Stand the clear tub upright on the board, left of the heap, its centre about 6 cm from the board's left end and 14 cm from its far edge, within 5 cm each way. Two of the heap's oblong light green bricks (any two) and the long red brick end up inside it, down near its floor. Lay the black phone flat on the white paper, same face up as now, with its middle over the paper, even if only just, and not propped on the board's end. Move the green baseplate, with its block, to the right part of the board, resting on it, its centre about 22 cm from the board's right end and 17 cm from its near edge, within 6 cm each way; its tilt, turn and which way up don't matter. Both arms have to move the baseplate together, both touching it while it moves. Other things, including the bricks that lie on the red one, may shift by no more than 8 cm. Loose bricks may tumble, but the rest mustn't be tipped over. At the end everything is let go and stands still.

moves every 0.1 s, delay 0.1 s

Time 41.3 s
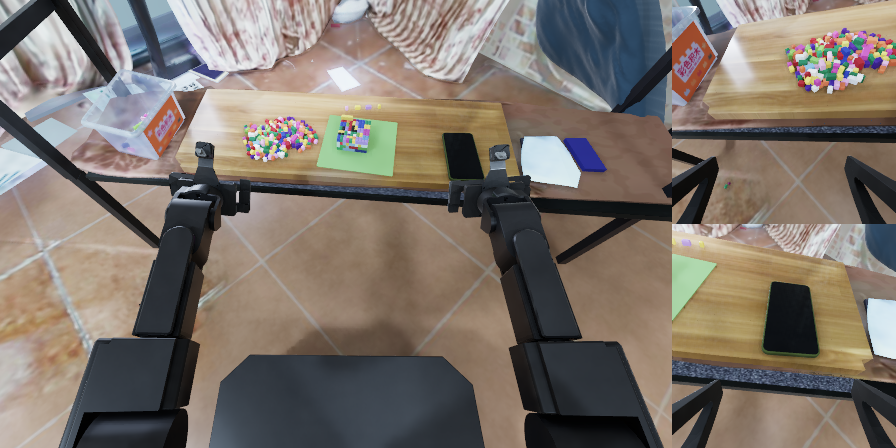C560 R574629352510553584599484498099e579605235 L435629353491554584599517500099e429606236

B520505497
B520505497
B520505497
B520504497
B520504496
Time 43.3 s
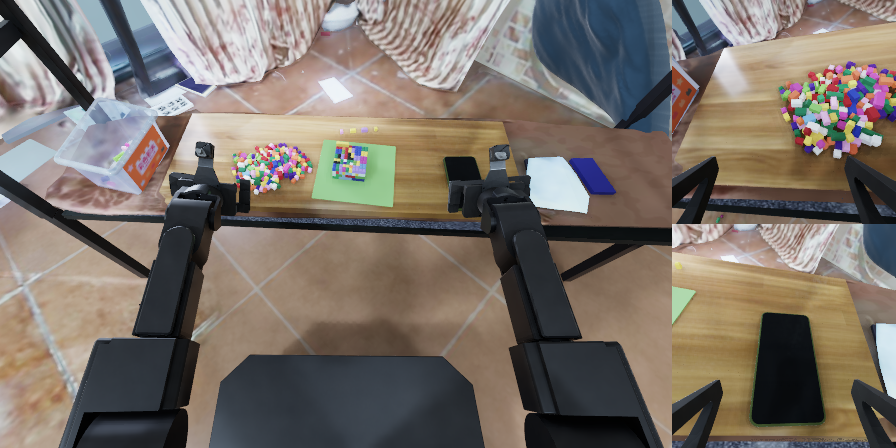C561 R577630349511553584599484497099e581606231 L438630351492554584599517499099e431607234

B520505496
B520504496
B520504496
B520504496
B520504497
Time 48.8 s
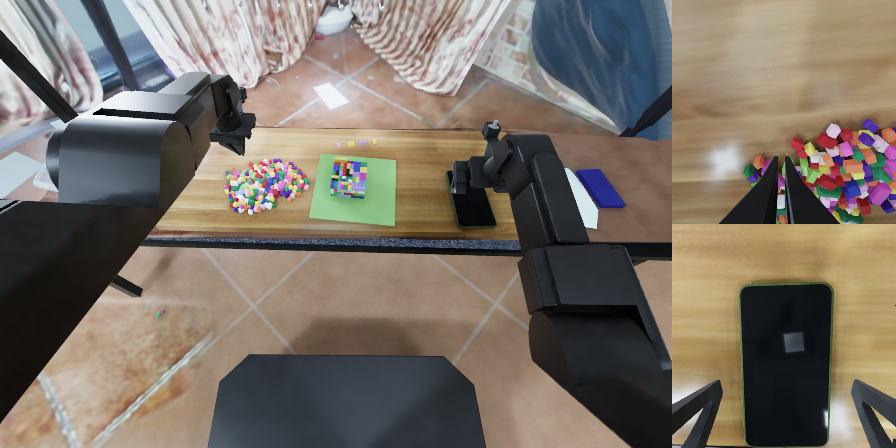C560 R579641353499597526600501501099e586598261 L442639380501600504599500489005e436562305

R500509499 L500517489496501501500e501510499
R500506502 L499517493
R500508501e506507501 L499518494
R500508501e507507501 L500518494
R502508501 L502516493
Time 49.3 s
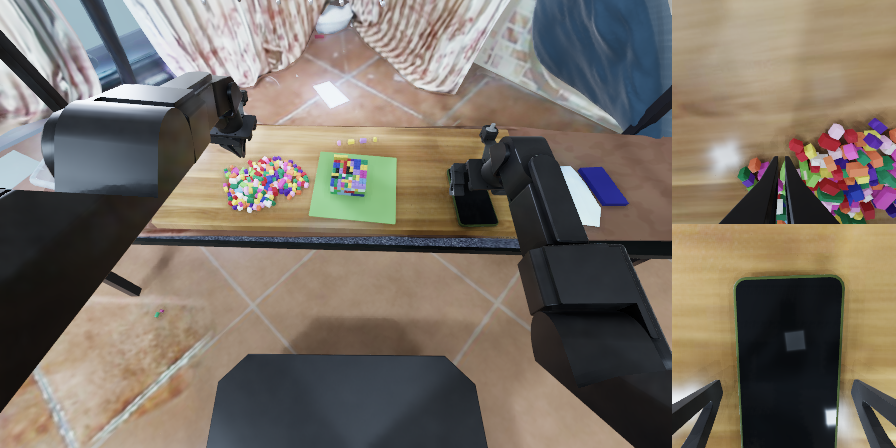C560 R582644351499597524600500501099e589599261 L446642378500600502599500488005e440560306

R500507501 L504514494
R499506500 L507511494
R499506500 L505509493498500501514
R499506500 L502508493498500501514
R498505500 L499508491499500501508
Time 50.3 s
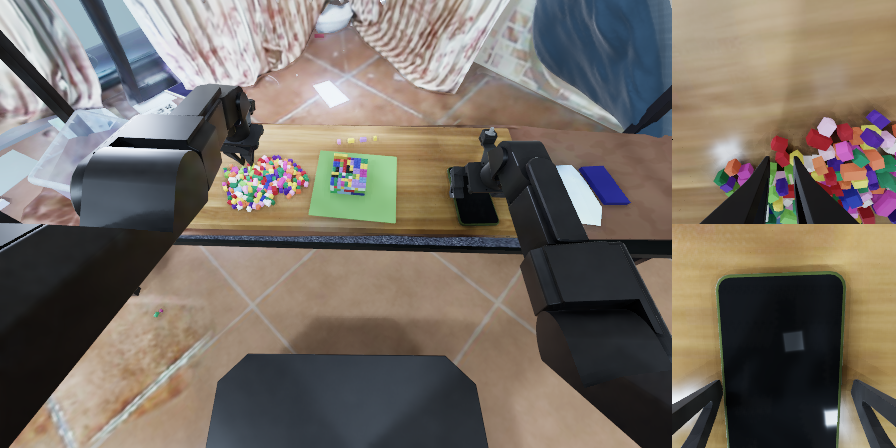C560 R583646352500597525600500500099e591598261 L449644374500600500599500487018e441571300

R497502499 L492504495
R497501499 L492505495
R497501499 L492506494
R497501499 L492507494
R497502499 L492507494
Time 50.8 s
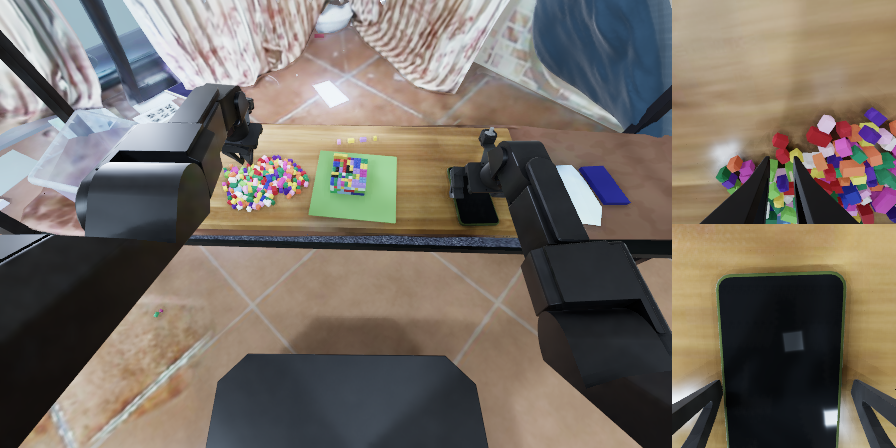C560 R583646352500597525600500500099e591597261 L449643375499600501599501487018e441574298

R498501499 L492507494
L494506495
L497504497
L500504497
L500504497
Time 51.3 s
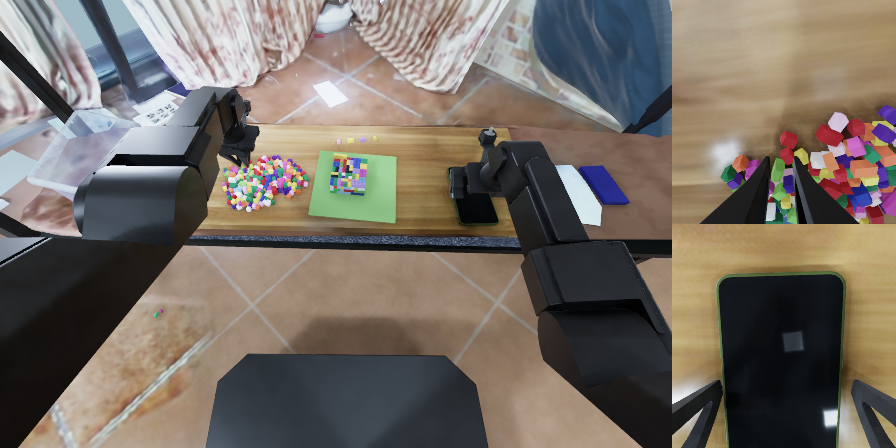C560 R582646352500597525600500501099e591597261 L447644374499600501599501487018e440574297

L500504497
L500503498
L500502499
L500502498
L500502498
L500502499
L500502499
L500502499
L500502499
L500502499
L500502499
L500502499
L501503501
L501504503
L503504504
L505504502
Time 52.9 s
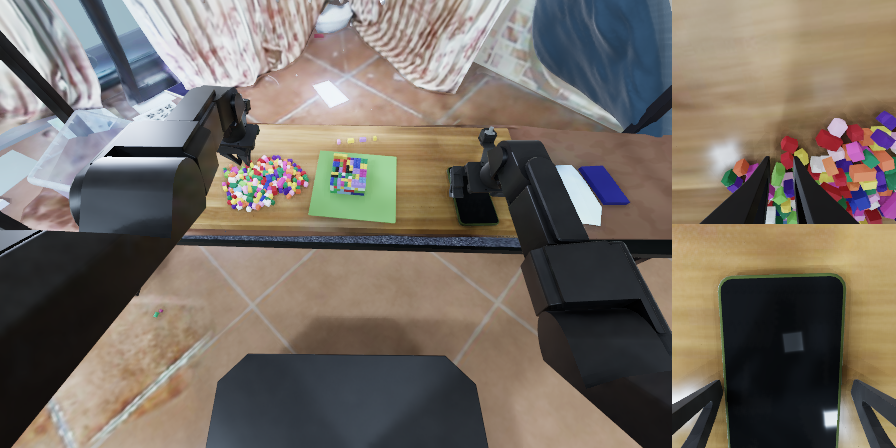C560 R582645352500597526600500501099e591597261 L447644376501600502599500488018e440572299

L506504499498501501489
L506504497498501502489
L506504497499501502495
L503504497
L504504502
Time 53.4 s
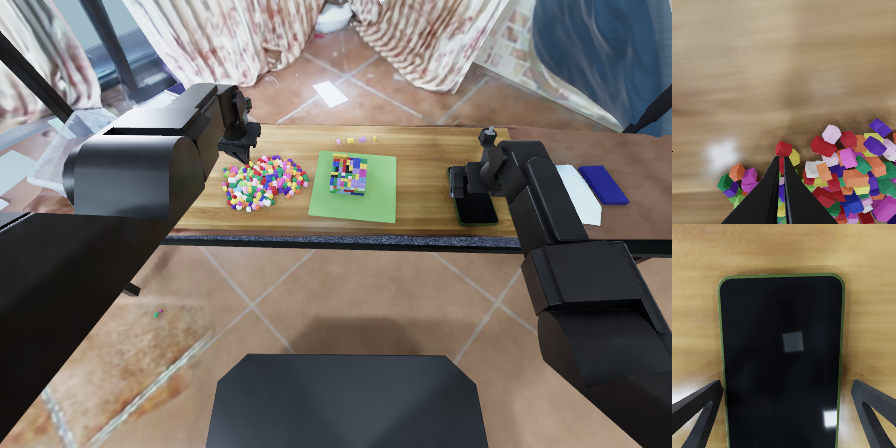C560 R582645352500597526600500501099e591598261 L448644376501600501599499489003e440567302

L504499505
L505504496495502501500
L507493508
R500504501 L506495509
R500505500 L507499510502502501500
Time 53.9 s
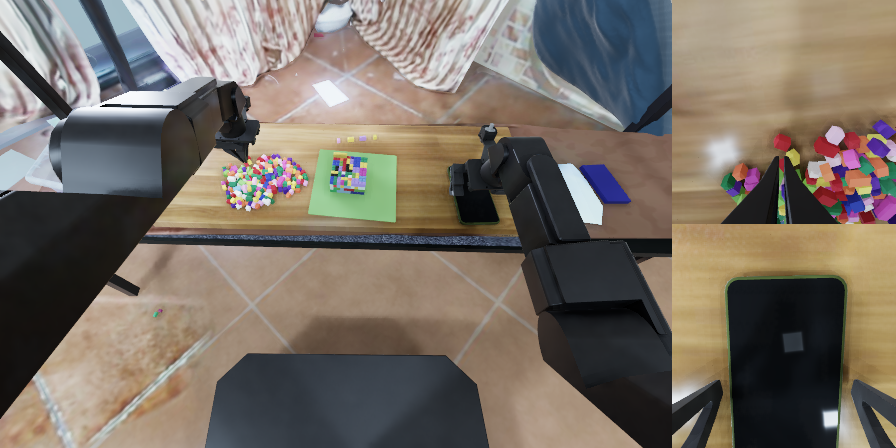C560 R580641354499597526600500503099e590595263 L445640376500600498600499491003e439559305

R501504500 L507502509503502501500
R501503501 L507504507502502501500
R502502500 L508492511e505505504
R502502501 L508495510e505508503
R503504501 L508499513504502501500
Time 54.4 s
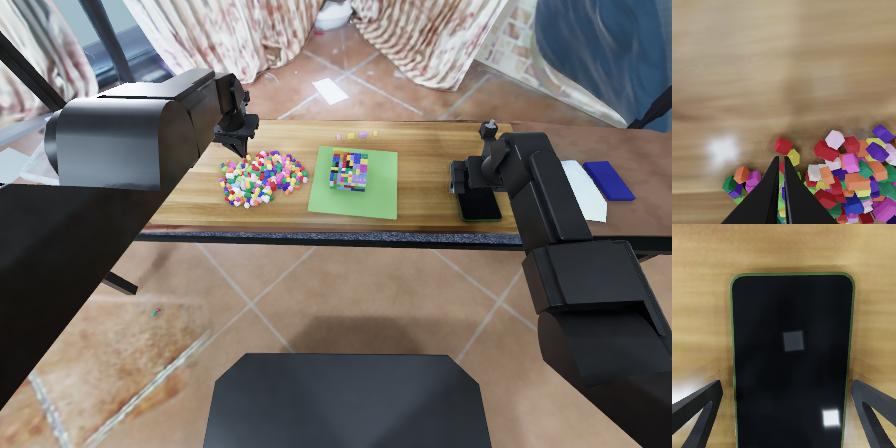C560 R578635355499597525600500503099e589593264 L445635379500600497600500490003e438555308

R504505501 L507502513504502501500
R505504501 L508504510503502501500
R505503502 L508494512
R505505501 L508496510
R505503500 L508500509
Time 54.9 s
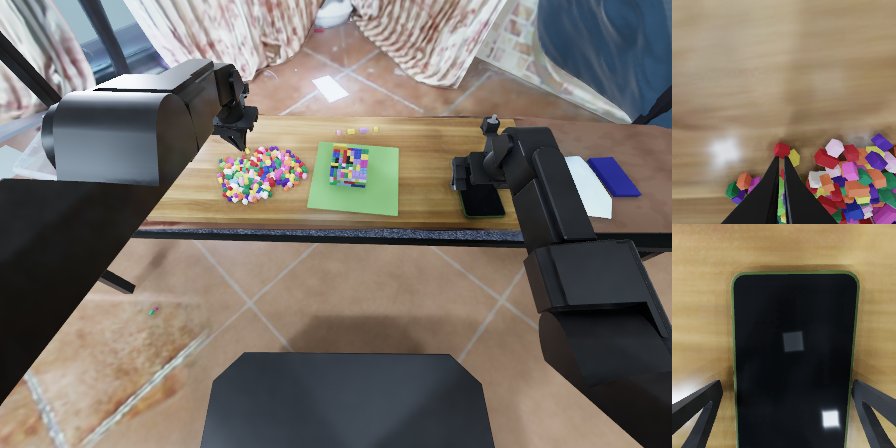C560 R577638350499597525600500503099e588598260 L444637377499600499599500490003e437559304

R505502500 L508503506
R505502501 L508504506
R505503501 L509494510
R505503502 L508497508
R505503502 L508500508
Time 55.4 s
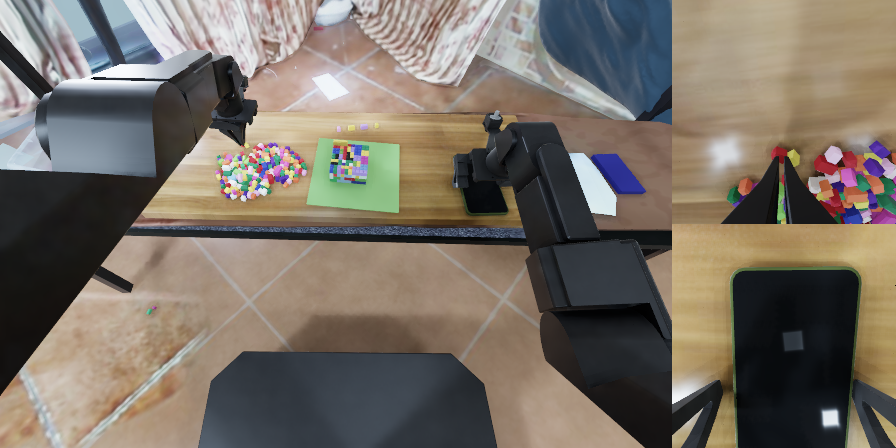C561 R575632350499597525600500503099e587594260 L442630378499600499600500490003e436553305

R505503501 L508503507
R505502501 L508504505
R505503502 L508504505e505507502
R505503502 L508505505
R505503502 L508505503501502500515
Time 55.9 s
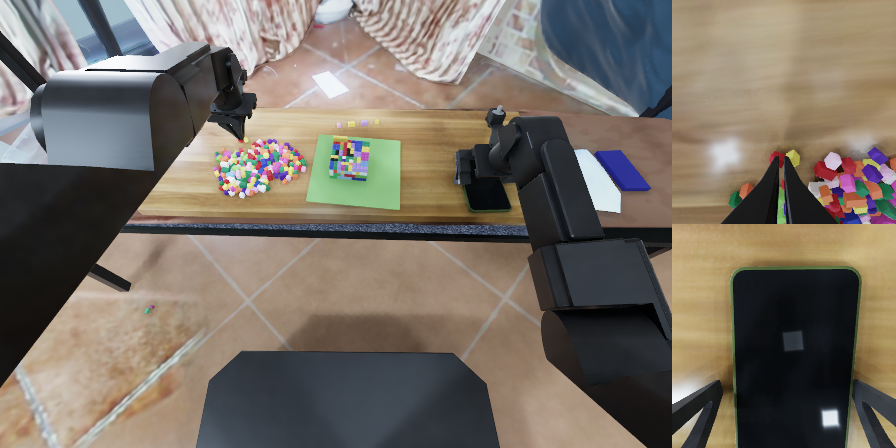C560 R573632349499597525600500503099e585598259 L440630380499600500599501490003e434555306

R505503502 L508505502500502500515
R505502501 L508504500500502500509
R504502502 L508505500
R504502501 L508504499
R504502501 L508504499
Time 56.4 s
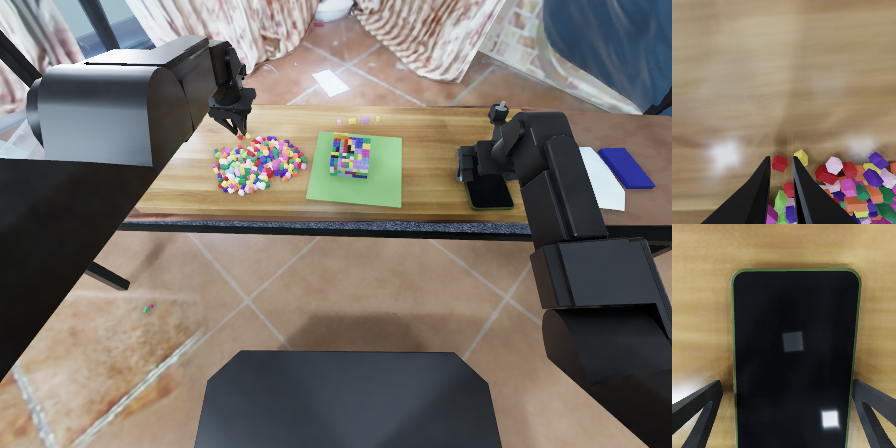C560 R577623351499597525600500504099e590590261 L444621381499600501600501491017e438547307

R504502501 L507507496
R504502501 L507504496
R504502499 L506508492
R503502498 L506504491
R503502497 L504504486
R502502496 L502504483
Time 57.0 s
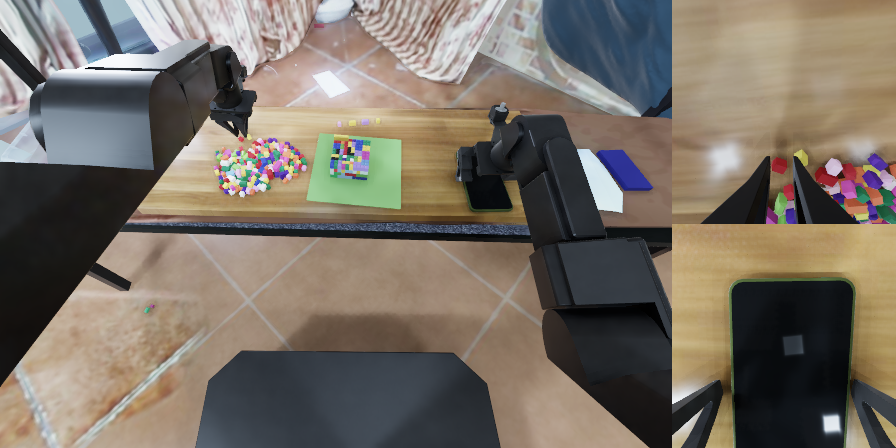C560 R574632350499596527600500502099e585597260 L440630378499600498599501489017e433558304

R501502498 L502504494504501500500e500533480
R501503498 L501504493e500516488
R501502498 L497504491499502503500
R501503498 L498504491e502513490
R501503499 L497504493
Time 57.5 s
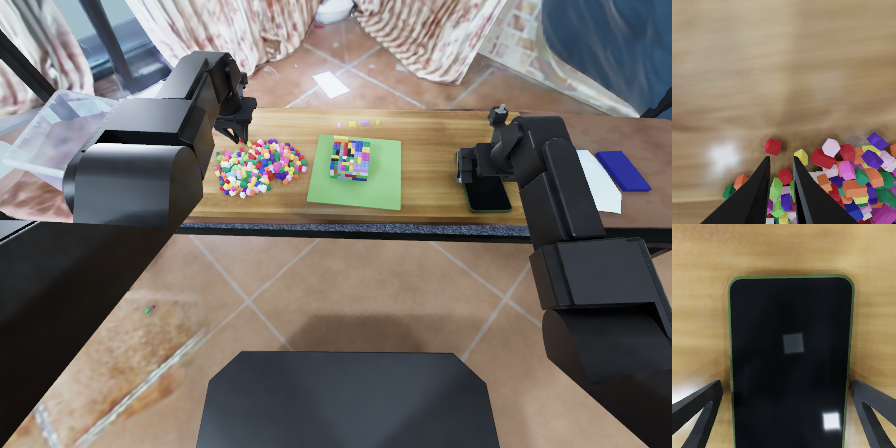C560 R574632350499596526600500502099e585597260 L440631376500600501599500488017e432571297

R501502499 L497504493
R501502499 L497504491
R501502499 L497504493
L497505495
L497505495
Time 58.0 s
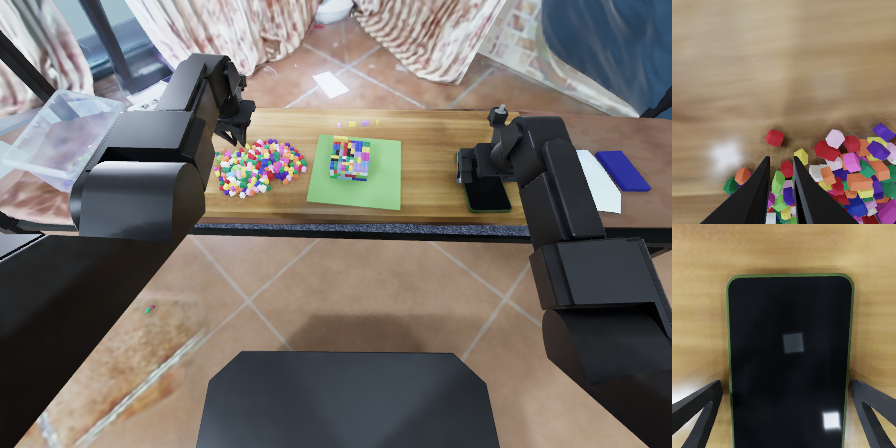C560 R574633350499597526600500502099e585597260 L440631374500600501599501488017e432574295

L497504495
L498504495
L498504496
L498504497
L498504496
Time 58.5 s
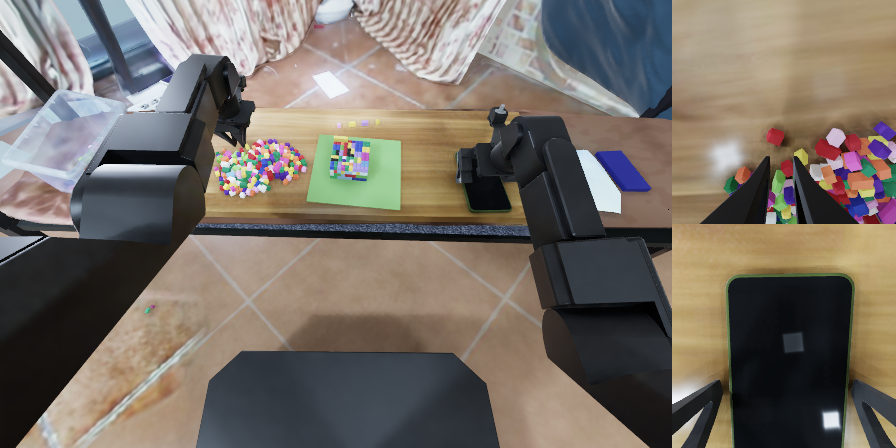C560 R574633350499597526600500503099e585597260 L440631374499600502599501488017e432575294

L498504496
L498504497
L498504497
L498504497
L498504497
L498504497
L498504497
L499501497
L499497497
L501495497500499500482
L504493498501500500482
L506493500502500500494
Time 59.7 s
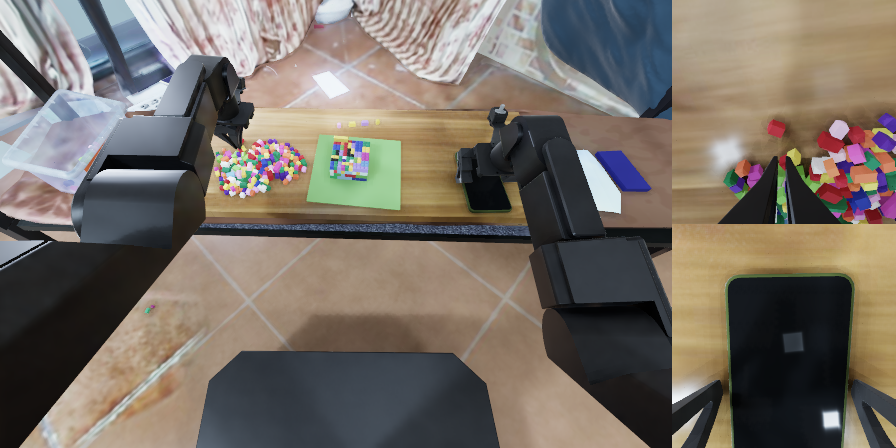C560 R574633350499597526600500503099e585597260 L439631372499600499599501488000e432576293

L509494501
L509496503
L509498504
L509500504
L509502503
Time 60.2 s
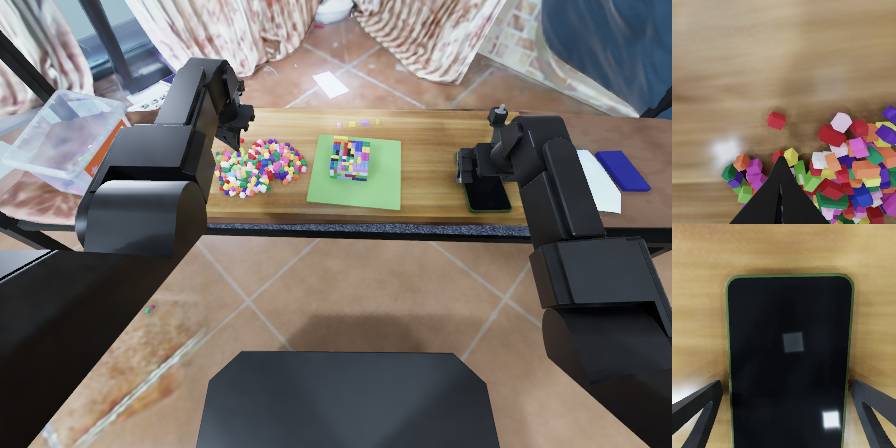C560 R574633350499597526600500503099e585597260 L439631371498600500599502489000e432578292

L509502503
L508502502
L508502506
L508502509
L508502511
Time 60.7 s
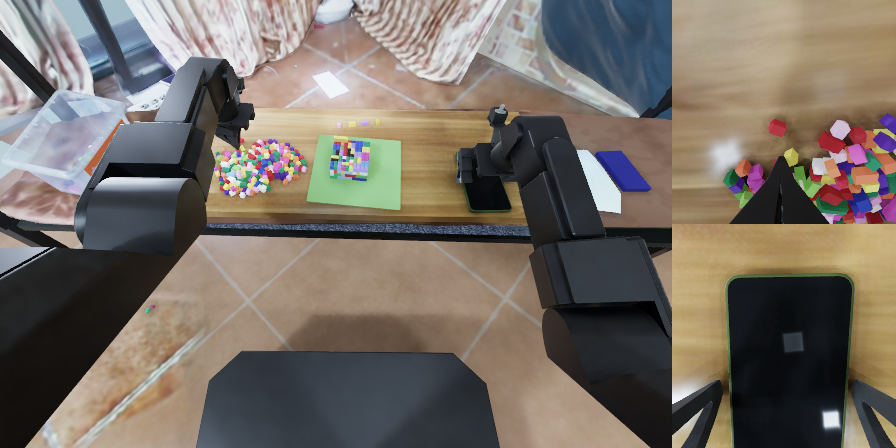C560 R574633350499597526600500503099e585597260 L439631373499600502599501489000e432577293

L509502513
L509499512
L509494516
L509491512
L500500500500500500500 B500500500
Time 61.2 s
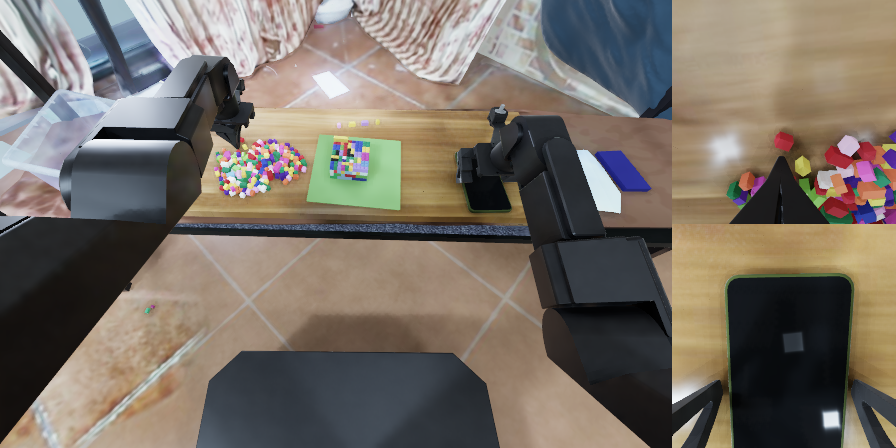C560 R574633350499597526600500503099e585597260 L438633373499600495599501490000e432569298

L500500500500500500500
L501506502
L502504504
L502508501
L504514508503500499500
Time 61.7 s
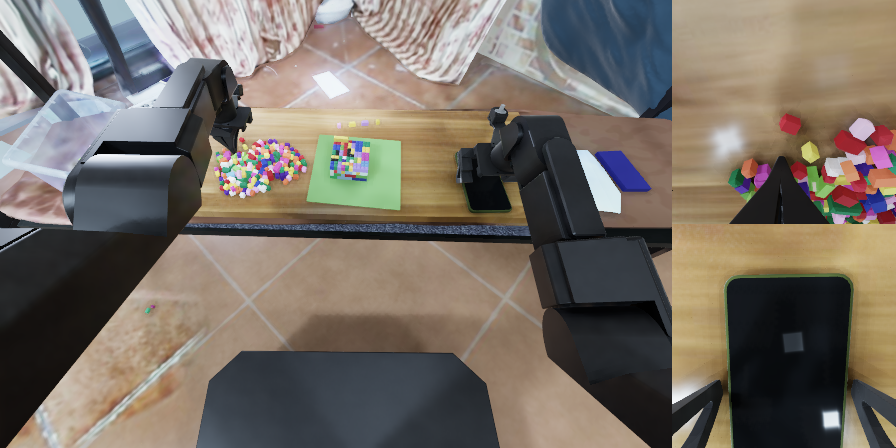C560 R574633350499597526600500502099e585597260 L437633369497599489599502490000e431573295

L505521513506500499500
L508527526512499497500
L510533524508499497500
L513537524508499497500
L515540521506499497500
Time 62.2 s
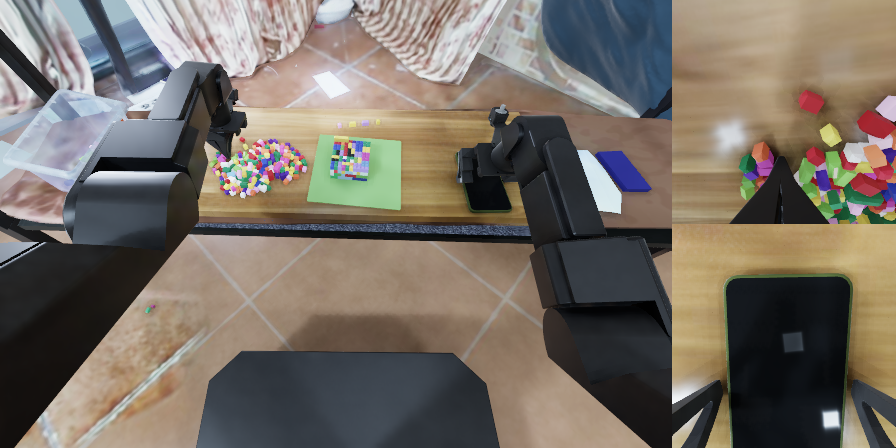C560 R574633350499597526600500502099e586597260 L434633368496600492599504490000e430576292

L517544513501500497500
R499502505504499500500 L522553526506500495500
R500508505504500500500 L525556528504500495500
R500509505504500500500 L527555526504500495500
R500509504503500500500e499500498 L527555519501500495500e518439545
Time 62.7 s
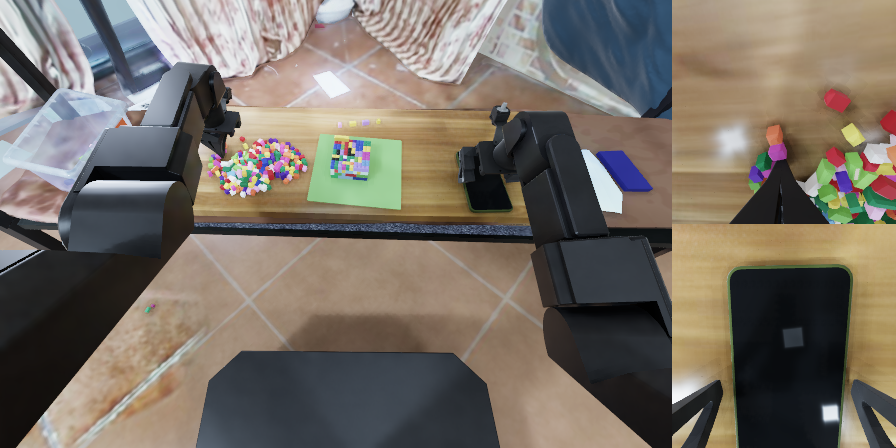C560 R574631349499597523600500502099e586597260 L430632368494600495599505491000e428578291

R500509505503500500500e499498498 L529555515499500495500e519439543
R501506504503498499500e498495498 L531555511497500495500e520437543
R497504504503498500500e494494498 L533554508496500495500e521435542
R497502504e493492498 L535555510497501494500e522433542
R497501503e493490498 L537555507495501494500e523431542
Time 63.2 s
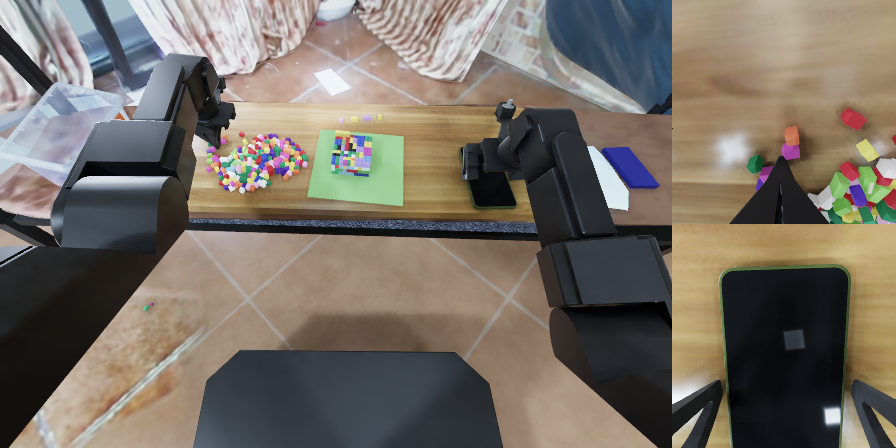C560 R579622351499597524600501501099e592589262 L432622372494600501599507492000e431569292

R497501502e493487498 L539555502492501494500e524429542
R497501501e492486497 L541554503493501494500e525427542
R497500502e492484497 L542555500491501494500e526426542
R498500501e492484497 L544554498490501494500e527426542
R497500500e492484497 L546554495488502494500e528427542
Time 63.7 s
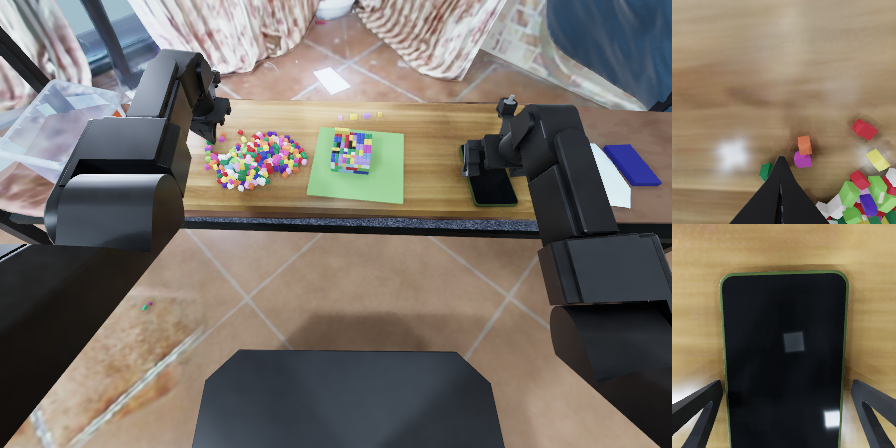C561 R579625348500597526600501500099e590593258 L430625375494600503599506492000e428572291

R497500500e492484497 L547554487490503495500e527443529
R498499501e492484497 L547552485489503495500e527445528
Re491484497 L549553481487503495500e528447527
Re491484497 L557557491490504493500e532439534
Re491484497 L562555498492504492500e535434539
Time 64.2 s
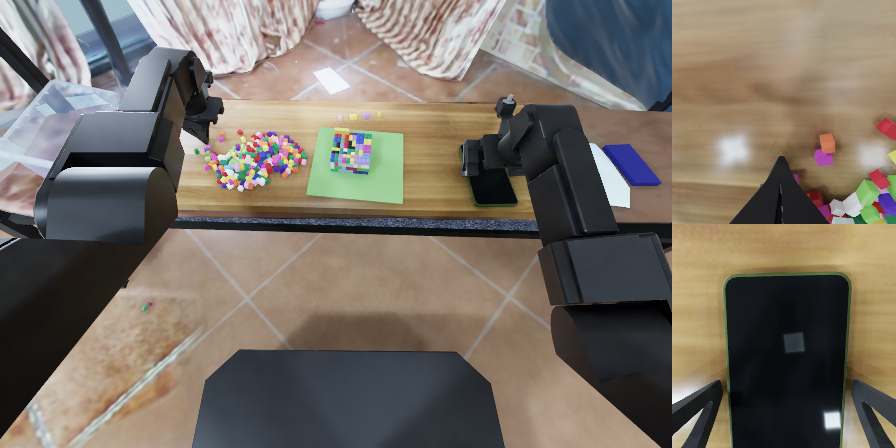C561 R578625348499597526600501501099e590593258 L425624371491600499599509493000e426571291

Re492484497 L565558502495504492500e536435539
Re492484497 L568552497490505492500e537434539
Re492484497 L568553491488505492500e537438537
Re491484497 L576557502492505490500e541432544
Re491484497 L582555511494505489500e544426549
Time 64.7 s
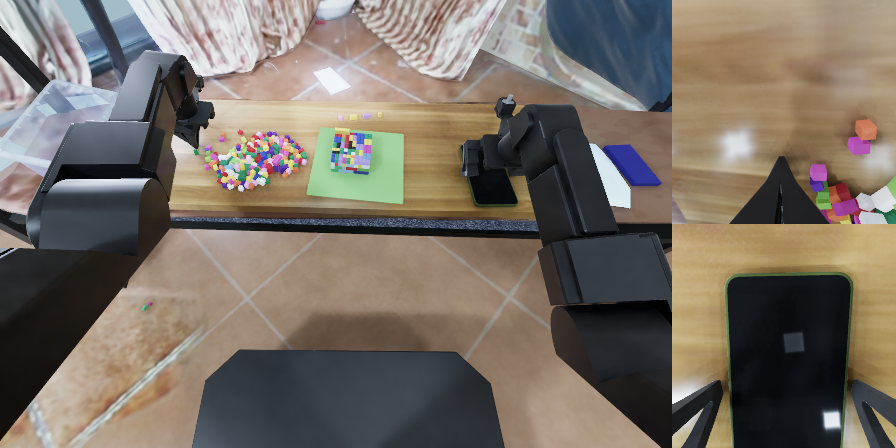C561 R578625347499597526600501501099e590593258 L421624368488599498599512493000e424573289

Re492484497 L586557521497505488500e547422554
Re493484497 L592556527497505486500e550416561
Re492484497 L593553515492506487500e549421556
Re492484497 L591555506494507488500e547437542
Re492484497 L595556509494507487500e549434545
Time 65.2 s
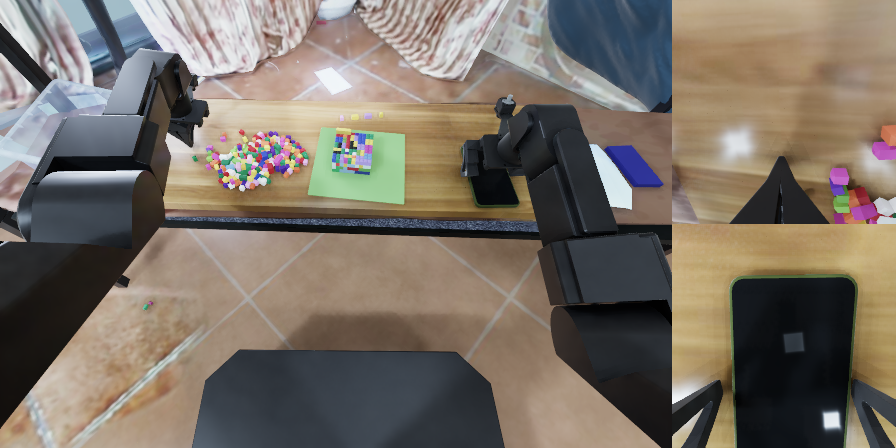C561 R578625347499597526600501501099e590593258 L417624370487599499599513496000e423570291

Re492484497 L599556511495508487500e551434546
Re493484497 L603554503490508486500e551435546
Re493484497 L604557504494509486500e550444539
Re493484497 L609555502492510485500e551445539
R500500497e494485497 L611554496489510484500e550447538
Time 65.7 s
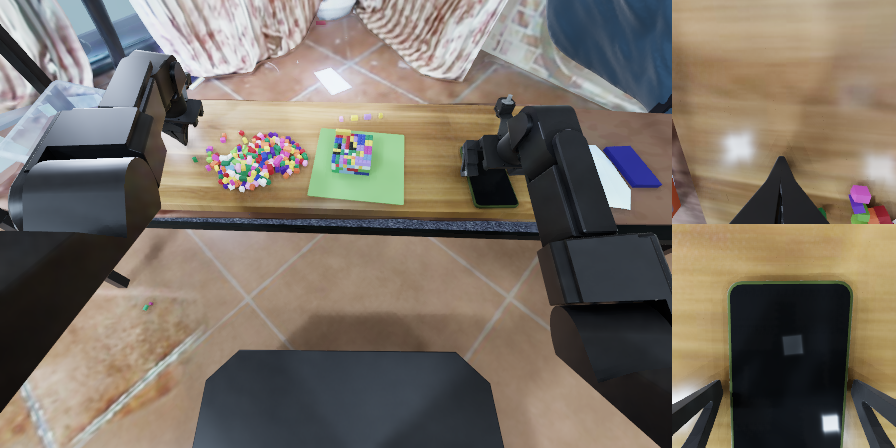C561 R579625348500596526600500501099e590593258 L413625372484599502599516498000e423569292

R499502501e493488497 L618558508493510483500e554442545
R499502497e494489497 L625557518496511482500e558439550
R498499493496501501500e496489498 L631556517493511480500e559438553
R499499492496501501500e499490497 L638554511488511478500e559439554
Re498493497 L640558522492511477500e561435560
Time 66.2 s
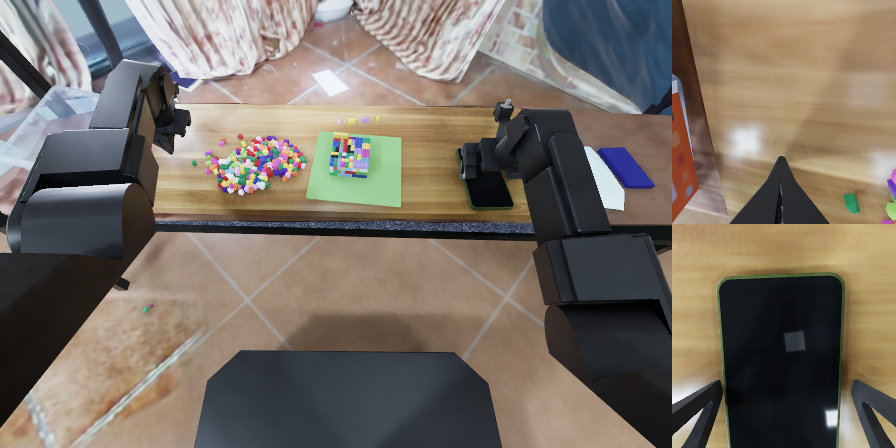C560 R579622354499595530600500504099e591589262 L404623368475597502597525502000e422568288

R500503492496502501500e498493497 L650555519490512473500e560438558
R499498490495501500500e502494497 L639554513487511477500e560441557
R500502501502498498500e499498497 L648559525490512475500e565436565
R497508491495501502500e498499497 L659554519487513472500e561440561
R499502499 L651552507488516477500e557460544
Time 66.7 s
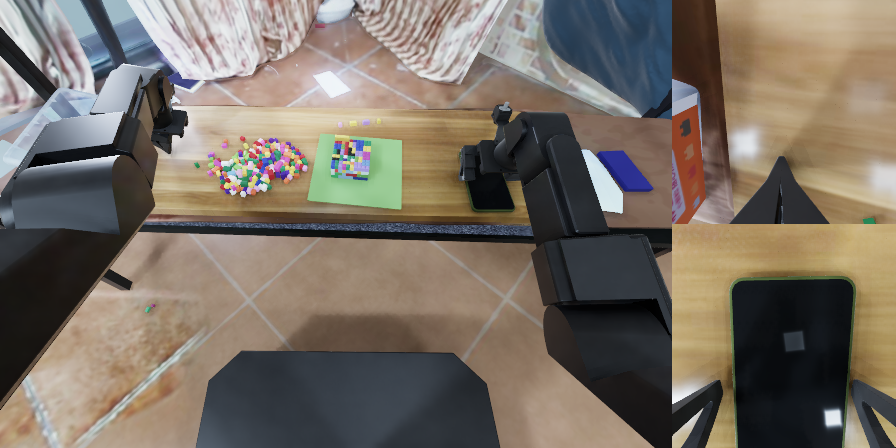C560 R573630350498597523600501501099e586597260 L397631369477597501597523506000e418572290

R503508503503499499500e497501496 L661556515491517475500e561458547
R502510493496501500500 L670553524492517473500e564451554
R498499493497502502500e499500498 L678552516489516466500e557455548
L682557523491517466500e561452554
R501502492496501500500e504499498 L691555533494516462500e563447559
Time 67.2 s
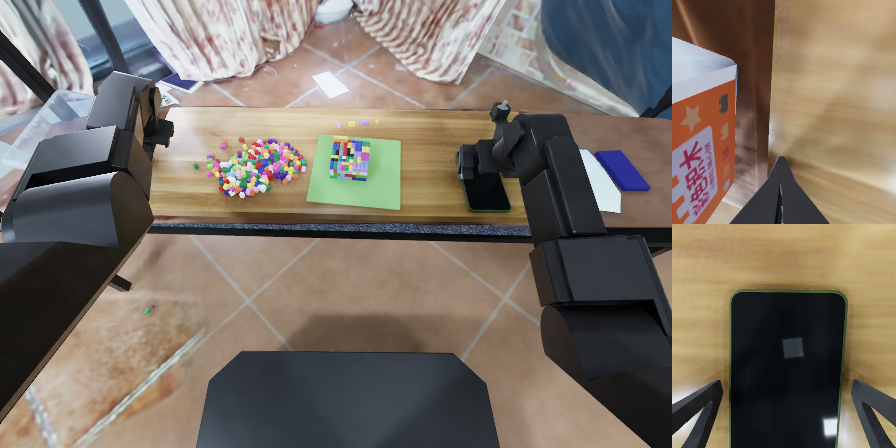C560 R575632353499595530600500503099e585597260 L390632364466594496594535505000e417576287

R500498490495501500500e504500498 L693556537496515459500e562447560
R500498489495501500500e505502498 L694554532492515458500e558447560
R500499489495501500500e507503498 L696553530491514456500e552448557
R501502502503498499500e504507498 L702560539494514454500e557445565
R498507490495501502500e503508499 L722544549495515448500e555444565
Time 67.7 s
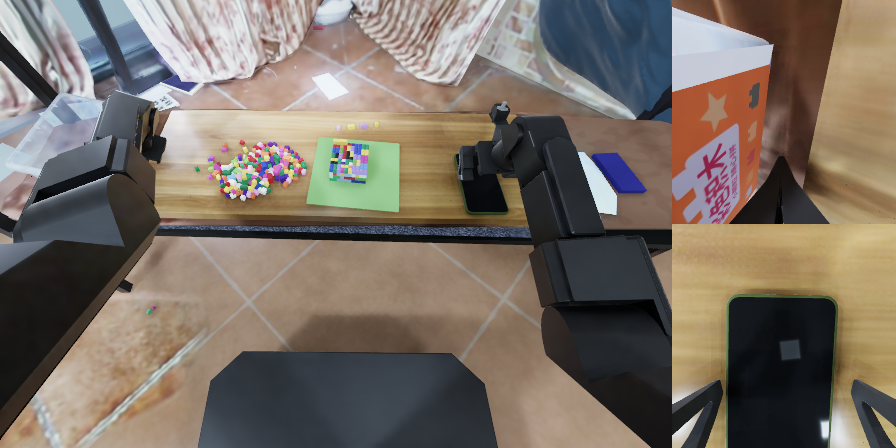C561 R576631352499597524600501501099e588593261 L384634358461592492591540508000e421574287

R498501500e503509499 L720540553499520454500e557453559
R497503490495501502500e505509499 L751540564498520442500e555448563
R498500495e506509499 L720534547495525459500e551463549
R503506503503499498500e503511499 L725531553499523454500e553464549
R502511493496502500500e503511499 L729532556499526456500e554464550
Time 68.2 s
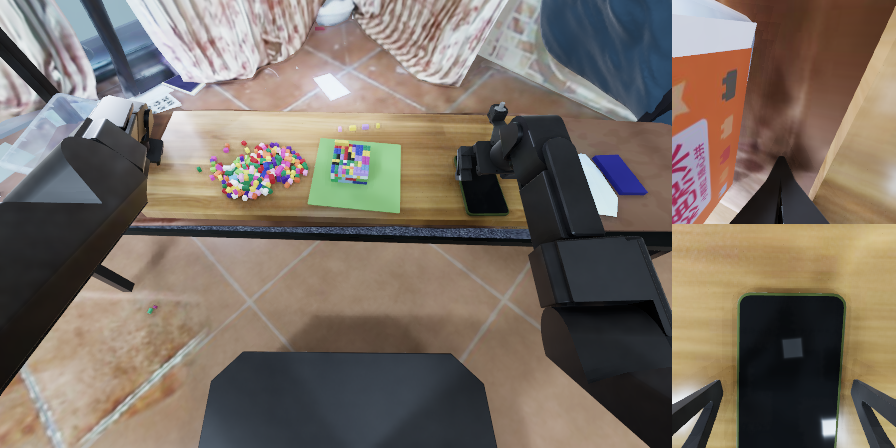C561 R578631352500596528600499503099e587593261 L377637355452587488587549507000e422570290

R497501493497501501500e505510500 L748531567503520444500e552461552
R497500499e505511500 L713530547497528463500e552473543
R502506504503499498500e503512499 L730538550499526455500e557479542
R503510495497501500500e503512500 L738531561501527456500e557474545
R500506500e503512500 L749533567502528453500e559473547
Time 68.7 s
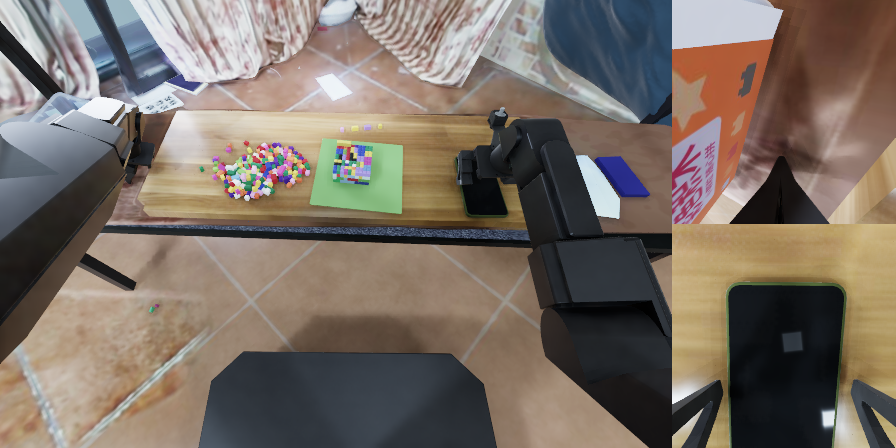C560 R580636351500596527600499502099e589599260 L377643355457589486589544511000e423574291

R500505494497502501500e504512500 L765533578506523445500e556469549
R498500497e506512500 L763533579505530450500e553469548
R497501494497501501500e506513501 L782537589509521439500e551467549
R497499496e507515501 L767531589509525446500e537468544
R497502501e506517501 L726531572506534464500e532476537
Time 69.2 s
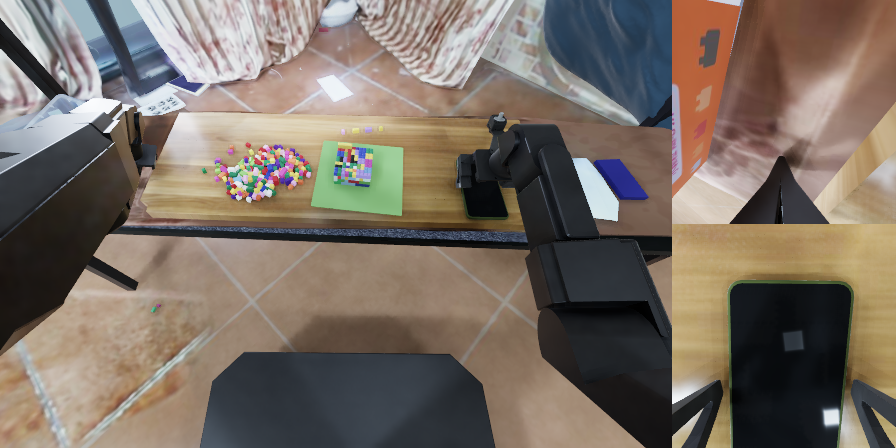C561 R580635350498597523600501501099e591597260 L389642356468593485593534513000e431572293

R502509503503499499500e505518500 L717533565507527462500e531478536
R503512497e505518501 L714532565507525461500e524478534 B500500494
R502511502e504518501 L711533564507531467500e524480532 B500500489
R502511496e505517501 L721532570509525461500e522479531 B500500488
R501510501e504517501 L712534566507532469500e522483528 B500500490
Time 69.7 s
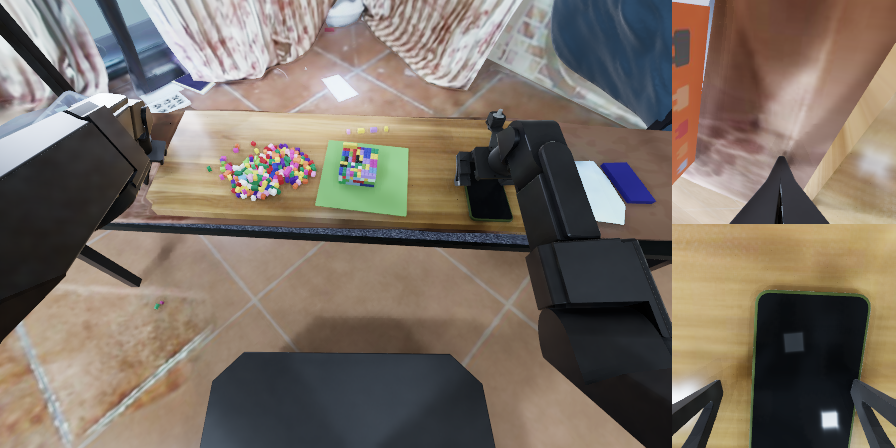C561 R582634351499596528600500502099e591596260 L388642354468593482593535511000e434570295

R502510496e505517501 L721532572510526462500e518482528 B500500494
R501509502e504518501 L743535584511530459500e530481533
R500510494496501501500e505518501 L748532587511528459500e528483532
R498507502e505520501 L739534582510530461500e523486528
R499510495e506520501 L732532579509529464500e520488527
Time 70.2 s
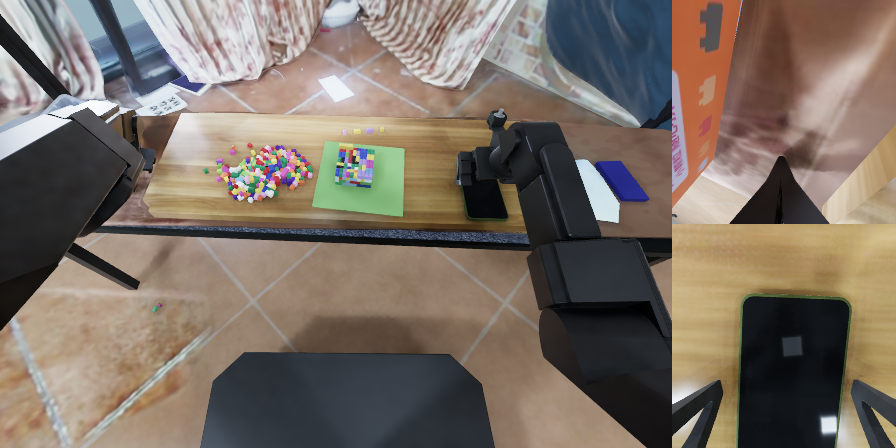C561 R581635350499597524600500502099e591597260 L390643354476596484595527516000e434570295

R499508502e505522501 L715534572508532470500e515490525 B500500494
R500510497e506521501 L716534573509529467500e514490525
R498506496e507521501 L713532571508527468500e513490524
R497506503503499500500e506522501 L708533568506535474500e515491525
R500509497e506522501 L714532575509530468500e513490525
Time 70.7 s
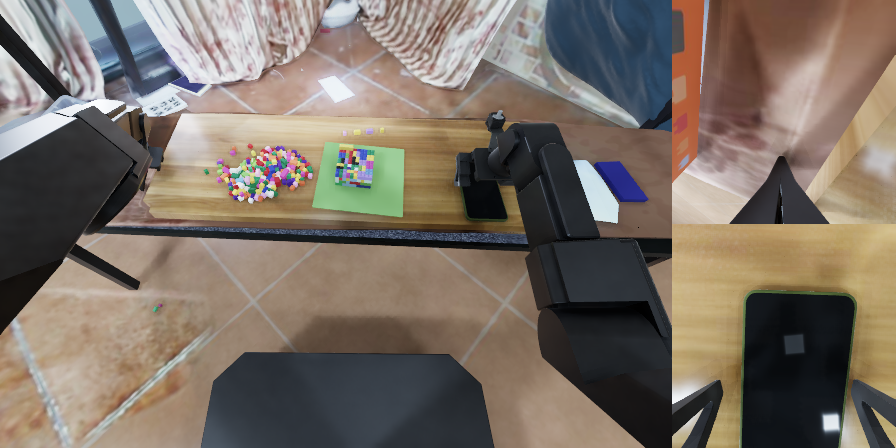C560 R579634353499597524600501501099e588595263 L384641355474595482594529520000e433568299

R500509503e505522501 L732535582510536467500e524491528
R500512495e506522501 L738532586509535468500e525491528 B500500495
R499503501e501493499 L467485484497497506500e489489498 B500500494
R501497494497501500500e503485499 L466477483496493508500e487485496
R500486496e502480498 L464471483497493506500e482480494
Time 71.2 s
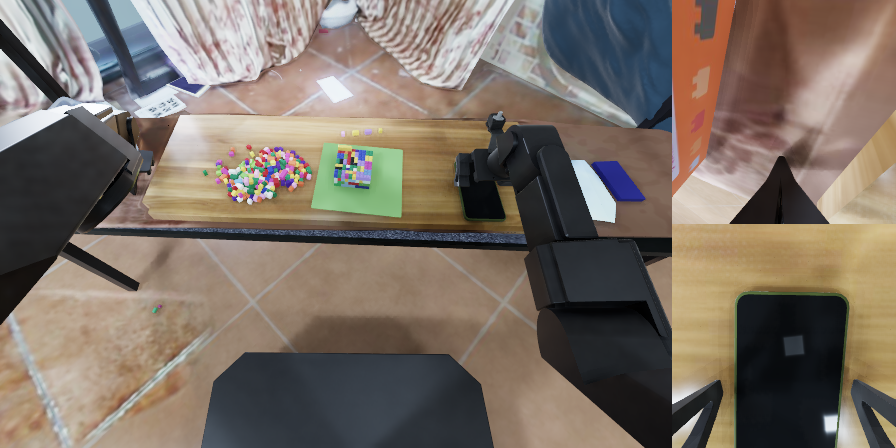C560 R579634354499596527600501501099e588594263 L380642351474594480593530520000e431567298

R502480497e502475498 L477466494500497504500e490471499
R503475497e501470498 L496460507e501464505
R503470496e501466498 L503457510e505460506
R503466497e501462498 L499452508500501504500e505455507
R502463499e501459498 L497447511501499503500e500449506
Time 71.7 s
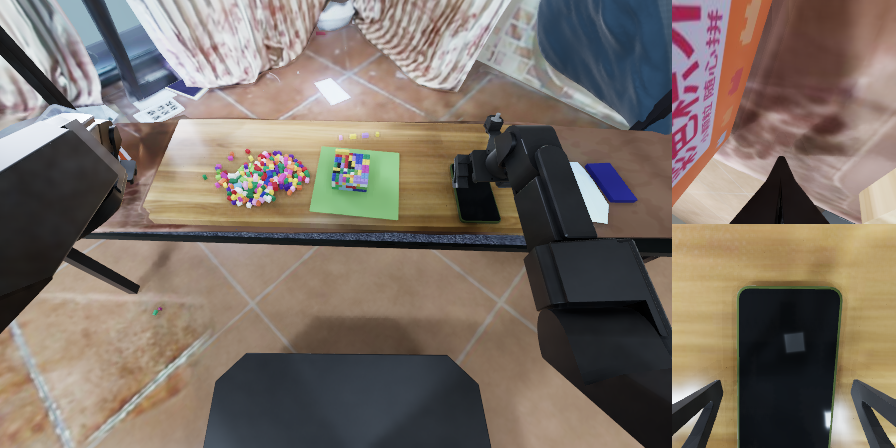C560 R579631355499597525600501501099e590591265 L375639348473593476592532521000e430566298

R501461500e499455498 L495445511502498503500e493445504
R500459501e497452498 L496446512503499502500e490442502
R500459501e496449498 L498447511503499502500e489440500
R500459502e494446498 L501446513503499501500e484438497
R501459501e492443497 L500446512503498502500e480436494
